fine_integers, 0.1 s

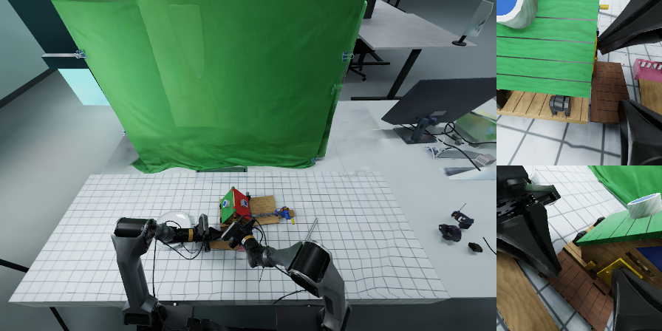R 327 30 62, 77 42 -49, 63 -63 45, 0. L 296 94 22, 21 -88 -42, -97 -23 0, 0. Camera -58 -43 899, 65 2 -76, 2 -100 -1
32692,3019,6194,23377,13386,15770,0,29565,9363,2192,17230,-13617,10981,0

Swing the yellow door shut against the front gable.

32946,3157,5817,23585,13339,15599,0,29542,9367,2198,17233,-13624,10973,0
